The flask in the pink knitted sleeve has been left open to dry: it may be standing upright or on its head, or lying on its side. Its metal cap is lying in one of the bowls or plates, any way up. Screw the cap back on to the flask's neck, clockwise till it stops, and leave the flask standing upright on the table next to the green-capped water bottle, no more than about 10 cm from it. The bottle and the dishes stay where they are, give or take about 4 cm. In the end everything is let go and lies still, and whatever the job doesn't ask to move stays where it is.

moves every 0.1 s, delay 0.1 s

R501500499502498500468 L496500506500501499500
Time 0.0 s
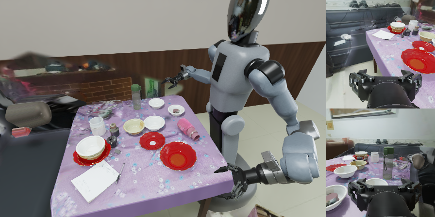C534 R503659563422527443440499580103e631644552 L552658346420557516518498598103e670637402

R501501498504496499469 L492500512500503497500
R502501497508492498478e509480534 L486498522499505495500e508487482
R503502495510489498494e511473544 L481498528499506494500e508484477
R504504496508491498500 L486499526500506495500
R503503495508492498500 L486498525500506496500
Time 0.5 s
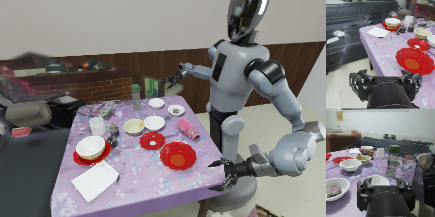C534 R503659561430535438431492572073e633638563 L546658355425563521524497597103e672632395

R504503494510491498500e504475533 L484499529500506495500
R503500494508492499500e506471535 L485498526499506496500e498490478
R506504492508491498500 L485498526499506496500e513457456
R505503491510490498500 L486500530500507495500
R502500492509491499500e497476526 L493504528500507494500
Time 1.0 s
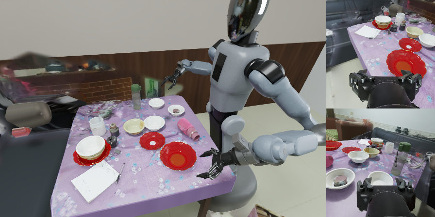C534 R505660559441547434421484559072e633628576 L537656368432568528534495594103e672622380

R503501492509491499500e497472528 L492504528501506495500e495455459
R506504491510490497500 L490503532501507495500
R504502491508491498500 L492502528500507496500
R504501490509491499500e493477520 L492501528500506497500e482472471
R506503489510490498500e493472523 L491501532501507496500e477470469
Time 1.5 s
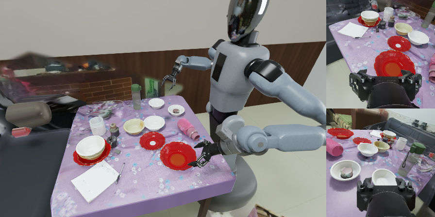C534 R507661556453559434413477543072e630618587 L532657382441572536543491590103e667602360

R506502489508491498500 L494502529501507497500
R505503489509492498500 L494501528501506498500
R506503488510490498500 L493500533501507498500e471473475
R504500488508491499500e488477517 L494499529501506498500e471467475
R505502489508492499500e488475517 L498503529501507498500
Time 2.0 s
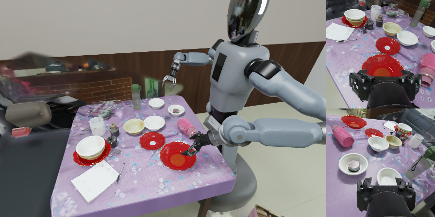C534 R509662551465571439406474524072e625609596 L527657398448574544553487584103e654590347

R508504487510490498500 L498503533501508498500
R505502489509491499500 L498500529500506499500
R505502488509491499500 L499500529500506500500
R507504487510490498500 L501502535501508499500e458463486
R506502486508491498500e481479513 L501502529500507499500
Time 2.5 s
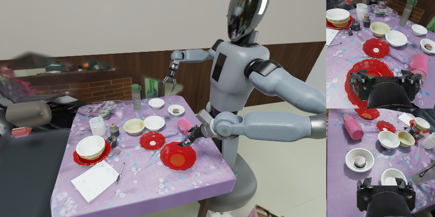C534 R511663547476581447404474505072e618599603 L526657413455574550562485577103e638576339

R507503487508491498500e480477512 L505505530500507499500
R508504486510490498500 L506504533500507500500
R506503487508491499500 L507503529500507500500e463474498
R508504486508491499500 L509504529499507500500e461475500
R509506486510490498500 L508504531497507501500
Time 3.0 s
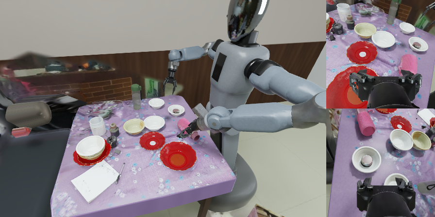C534 R514665541485589457404477486072e606590608 L528659429462574555571486569103e618562336

R508504485508491499500 L511503530498507500500
R509505486508491499500 L513504529497507499500
R510507485510489498500e465476505 L513506531495508500500
R508505486508490499500e468478503 L514505529496507500500
R511507484509490499500 L516506527494507498500
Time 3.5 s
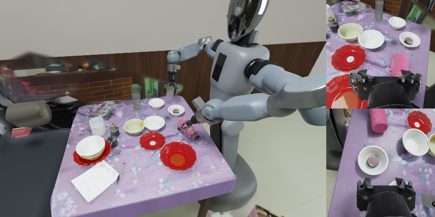C534 R517667535494595471407483466072e591581611 L532661443468578554579491560103e597554339

R513509481511488499500 L517508529490509497500
R510505486507491499500 L513504521494507499500
R511508487508491499500 L512504517493505498500
R513511484510489499500 L512507516490505496500
R512507486507490499500 L510503515494505498500
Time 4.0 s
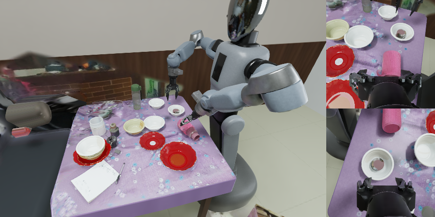C534 R521670528498599486414491449072e572570609 L538664454476586544585496553103e576550347

R511507490505494499500 L506503508495503498500
R509508490505494500500 L507504506494503497500e472483525
R510507490505493500500 L504503507494503498500e473480528
R509506492504495499500 L501503503495502499500
R507505494503496499500 L500502503496501499500
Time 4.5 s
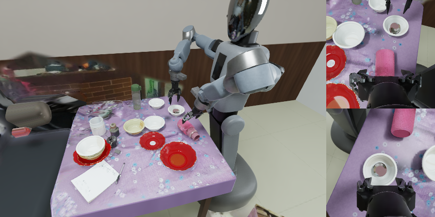C534 R525673522500600496421497438072e554562603 L542666459483592536588498548103e562544359

R504504496502497500500 L500501501e489487516
R504503496502498500500 L501501502498501499500e491485516
R504503496502497500500 L501501500
R504503496502497500500 L500501501498501499500
R503503496502498500500 L501501502497501499500e491489516
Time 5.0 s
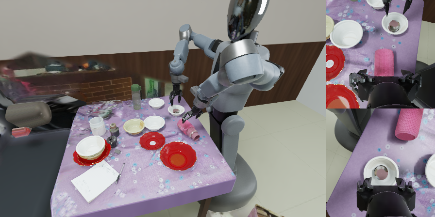C534 R527675520500600500425500434072e547559599 L543666460485593533588498547103e557540366

R503502496502498500500 L500501502e491486518
R502501497
R501501498
hold
hold
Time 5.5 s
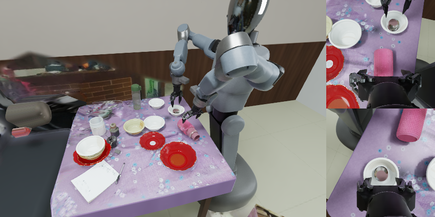C534 R528676519500600502426502433072e543559596 L543667460485594531589499546103e554538371

hold
R501509501 L499511503
R502519502 L498521507500499499500
R503524505500500500500 L498527508
R503523504 L496525507
R503519504 L497521506
R502515503 L497517505
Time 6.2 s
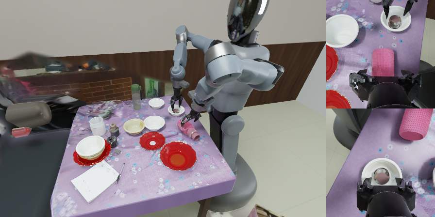C534 R529685520500600501426500432072e540561594 L542677464486594531588498547103e547545375

R501513503 L498514504
R501509502 L498510502
R501507502 L499508502
R500507501 L499507502e499514496
R500507502 L499506502e499515495
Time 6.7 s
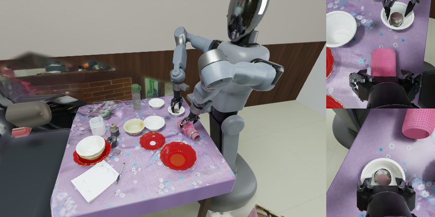C534 R529690520500600501426501432072e538563593 L541682465486594530588498547103e543551378

R500506502 L499506502
R501506502 L498505502
R501506501 L499506502
R500505501 L499505502
R500503502500499500460 L499503501500500499460
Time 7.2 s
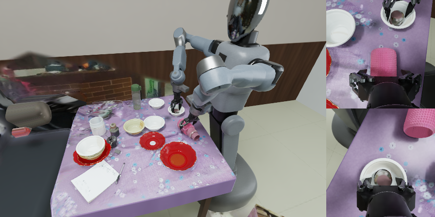C534 R529692520500600501426501432072e537564592 L540685466486594530588498547103e542555377

R500501501500499500460 L499501500500500500460e501505496
R501500501500500500460 L500500500500500500460e501505496
R500500501500500500460 L502500501500500500460
R500500501500500500460 L501500501500500500460
R500500501500500500460 L501500500500500500460
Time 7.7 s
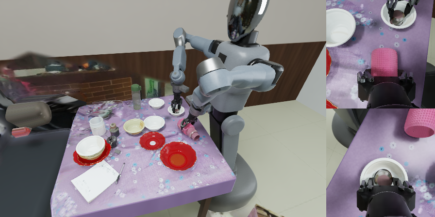C534 R529693520500600501427501432053e537564592 L540686466486594530588498547075e543556376

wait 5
R500494500500499500490 L500492500501503501490
R500487500500497501490 L499484501501506503490
R498475498499492503490 L492468501503510508490
R498466498499489504490 L489456501505514510490
R493467496498486504490 L482455500504515511490
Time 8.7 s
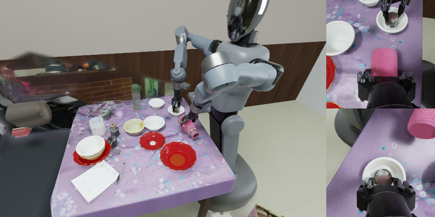C534 R528686521497600502432499426053e541561595 L539677467484592536593502536076e547549373

R490473494498483504490 L475458501504515512490
R486478495498485505490 L470466500504513511490
R487481494498486504490 L468473500503510510490
R489485495499489503490 L470480500502508509490
R487484493499489503490 L467484500502508509490
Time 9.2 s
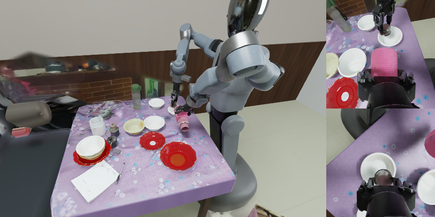C534 R522674519491600497455493411053e549558599 L529660468478586547598518513076e558535367

R484482491498487504490 L463486500503509510490e506500494
R483484493498489504490 L464487499503508510490e505502494
R484484493498489504490 L464490500502508510490
R482481491498488504490 L463492501502509510490
R483483491498490504490 L464493500502507509490
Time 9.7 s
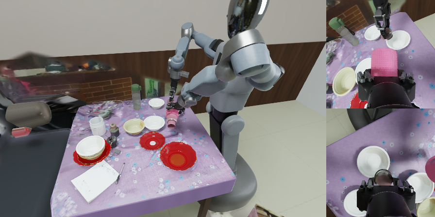C534 R515666516487599492477489403053e551556600 L513654469474579555594534497076e560535366

R482483491498489505490 L464496499502507510490
R482481489498487505490 L462497501502509511490e493513499
R483482490498489504490 L465498499501507510490e493513499
R481480488498487505490 L468497500500508511490
R478476484497484506490 L471497501499511514490
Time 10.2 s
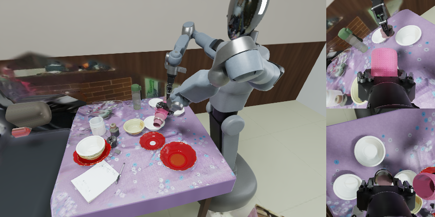C534 R507658511483597485500485401053e552555601 L498653469470573561585550483076e557538367

R477472483497483507490 L481498500494518519490
R479472483497483507490 L492499499489523523490
R482472483497483507490 L496497500485529528490
R483473483497484507490 L496496500483534532490
R486472483497484508490 L497496501483536533490e498489511
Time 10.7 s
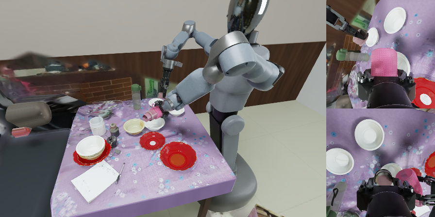C534 R497645503478594474533482407053e552552600 L493654469467570563541571443076e553536373

R489472484497483508490 L496496499482536534490e498491509
R494472484497483508490 L495496499483535534490
R496472486497484508490 L496496501483535534490
R501472488498484508490 L497497499482535534490
R502472491499484509490 L498497499482535534490e498489515
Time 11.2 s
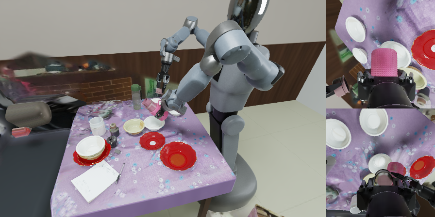C534 R493631493476589461562484424053e555545599 L493654469465569563451544425076e551529381

R509474491499484509490 L498497500482535533490e499492510
R513476492499486508490 L496497500485531530490
R510484494499490505490e515483498 L496496500490520519490
R509490494500492504490e511486497 L496497498491517517490e501498501
R510491494500492505490 L495496499490521521490e502501496
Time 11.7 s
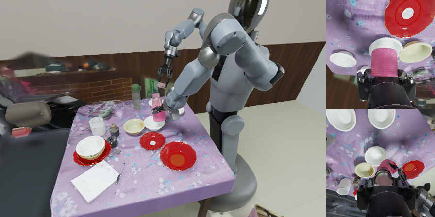C534 R497620489475585453580492441053e563532597 L493654468465569564408490461076e550525389

R508494494499494504490 L496496501494513514490
R503501495499497501490e504480490 L496498501497507507490
R500505495e501469482 L497498500497506506490e503505488
R498506498 L495497499497504506490e504508483
R499505497 L496496500499503504490
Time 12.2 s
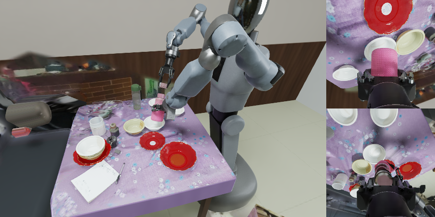C534 R499620486475583451585495447053e565526594 L493654468465568564407469483076e550526386

R499506497e498478483 L498497502499504504490
R499503497e502472480 L497497501500502503490
R499503500 L497497500e503507488
R498503498 L497498500e504508485
R498504497e497484485 L497498501
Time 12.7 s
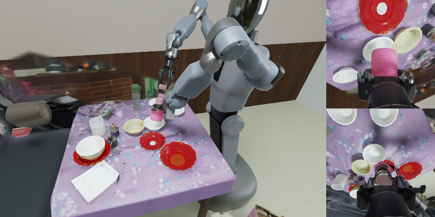C534 R498622485475583451585495447053e564518588 L492654468465568565407465487076e551528383

R499502497e499484486 L498497501
L497497499
L497499499
L498499500
hold
